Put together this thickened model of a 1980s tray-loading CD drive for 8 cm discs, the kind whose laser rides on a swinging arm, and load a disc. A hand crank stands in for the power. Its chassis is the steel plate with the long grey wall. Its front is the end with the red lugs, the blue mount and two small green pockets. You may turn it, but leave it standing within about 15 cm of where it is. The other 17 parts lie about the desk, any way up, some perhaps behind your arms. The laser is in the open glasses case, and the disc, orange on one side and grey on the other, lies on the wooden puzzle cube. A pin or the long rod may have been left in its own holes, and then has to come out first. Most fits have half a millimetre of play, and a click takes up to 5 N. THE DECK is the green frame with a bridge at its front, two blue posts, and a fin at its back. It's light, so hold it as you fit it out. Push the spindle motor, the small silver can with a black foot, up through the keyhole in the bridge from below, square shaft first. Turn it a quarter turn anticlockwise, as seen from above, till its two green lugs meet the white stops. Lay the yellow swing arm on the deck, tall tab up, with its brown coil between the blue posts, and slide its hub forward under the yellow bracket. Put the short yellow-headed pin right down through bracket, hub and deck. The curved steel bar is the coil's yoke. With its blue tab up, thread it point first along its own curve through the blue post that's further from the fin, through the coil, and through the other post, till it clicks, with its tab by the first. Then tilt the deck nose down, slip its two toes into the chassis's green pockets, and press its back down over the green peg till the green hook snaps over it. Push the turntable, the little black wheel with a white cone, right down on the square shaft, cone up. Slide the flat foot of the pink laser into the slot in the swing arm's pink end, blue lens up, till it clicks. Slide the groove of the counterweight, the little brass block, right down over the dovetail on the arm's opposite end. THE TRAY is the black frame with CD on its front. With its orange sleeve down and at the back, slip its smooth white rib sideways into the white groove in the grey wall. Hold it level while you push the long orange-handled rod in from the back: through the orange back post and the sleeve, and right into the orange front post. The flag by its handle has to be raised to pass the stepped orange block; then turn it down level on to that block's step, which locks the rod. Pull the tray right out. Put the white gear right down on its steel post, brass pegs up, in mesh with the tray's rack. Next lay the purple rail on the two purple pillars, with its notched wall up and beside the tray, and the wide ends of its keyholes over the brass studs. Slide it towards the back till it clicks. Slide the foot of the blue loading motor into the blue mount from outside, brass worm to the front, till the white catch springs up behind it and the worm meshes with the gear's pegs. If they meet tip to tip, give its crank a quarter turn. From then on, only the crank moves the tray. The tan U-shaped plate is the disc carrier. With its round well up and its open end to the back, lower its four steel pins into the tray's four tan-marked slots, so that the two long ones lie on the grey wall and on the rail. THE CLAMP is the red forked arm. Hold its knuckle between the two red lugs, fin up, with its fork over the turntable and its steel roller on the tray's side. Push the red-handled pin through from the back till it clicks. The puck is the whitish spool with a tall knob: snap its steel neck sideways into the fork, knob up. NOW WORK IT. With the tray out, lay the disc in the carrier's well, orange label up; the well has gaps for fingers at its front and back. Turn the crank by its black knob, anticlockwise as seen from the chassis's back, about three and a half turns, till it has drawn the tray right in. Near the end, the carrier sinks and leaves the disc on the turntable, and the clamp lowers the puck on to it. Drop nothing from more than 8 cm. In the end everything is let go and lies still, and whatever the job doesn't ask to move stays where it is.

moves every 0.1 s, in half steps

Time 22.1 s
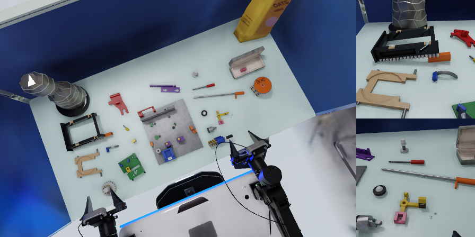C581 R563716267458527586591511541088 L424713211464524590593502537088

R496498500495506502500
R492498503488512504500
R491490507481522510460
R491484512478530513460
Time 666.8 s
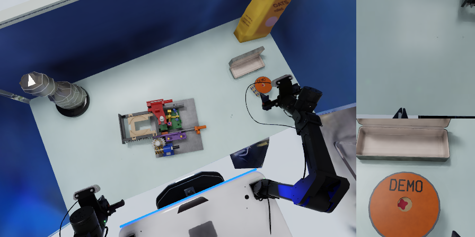C581 R598720316473570566593500538087 L434696212483588544593500536000

R495526524499502502500
R492524525
R496516522
R496510520
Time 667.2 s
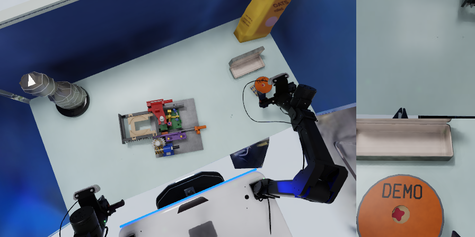C581 R598725320473571565593501537087 L434696212483588544593500536000

R495508519
R493508517
R497508514
R497506514
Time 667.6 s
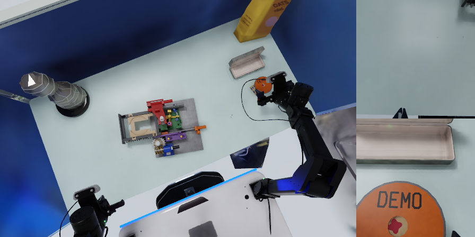C581 R597728323473571565593501537087 L434696212483588544593500536000

R495506513
R495506513
R496504509
R500500506
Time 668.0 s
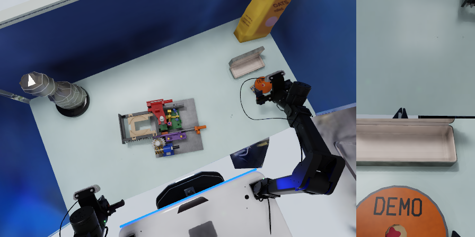C581 R596729324473571565593501537087 L434696212483588544593500536000

R499496504501500498460
R499496504500500500460
R499498504500500500460
R499498502500500500460
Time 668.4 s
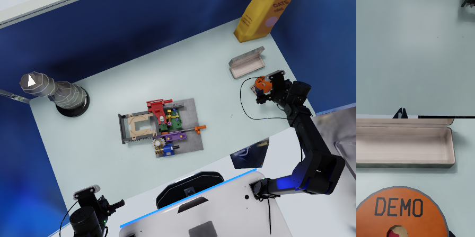C581 R596729325474571566593501536079 L434696212483588544593500536000

R498500499500500500460
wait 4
R500484500
R500470500
R493450497
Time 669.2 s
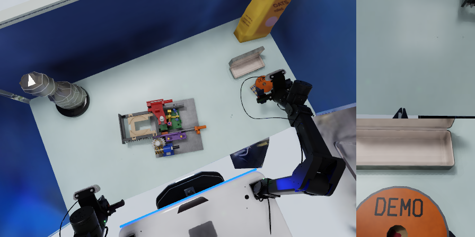C581 R596726324474571566593501536079 L434696212483588544593500536000

R483440493
R460452482500502500490
R442466473
R447484475497504501490
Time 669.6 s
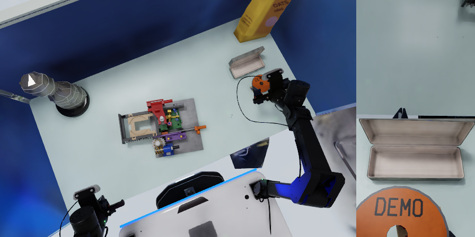C581 R588717321474570566593500537079 L434696212483588544593500536000

R450488474497506501490
R446490473497506501490
R434488470
R434488470500506500490
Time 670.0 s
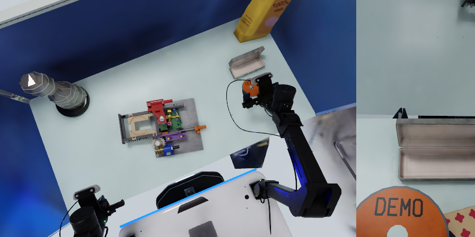C581 R576715316475571566594501535079 L434696212483588544593500536000

R435488468500508500490
R436488471500508500490
R438488472499506502490
R437490469500506500490
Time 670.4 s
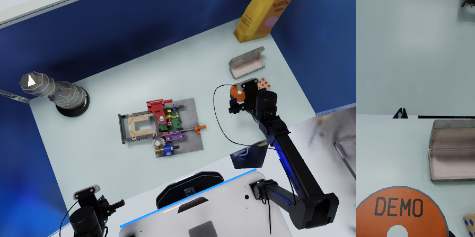C581 R563713310476571566594501533079 L434696212483588544593500536000

R437488469500508500490
R436488471500508500490
R438488472500508500490
R440486472500508500490
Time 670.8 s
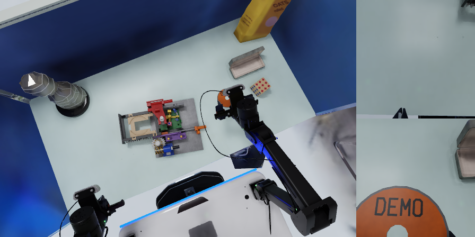C581 R549711304478571566595500531079 L434696212483588544593500536000

R439482474502508501490
R439484474502508501490
R437484473502508501490
R439488474500508500490
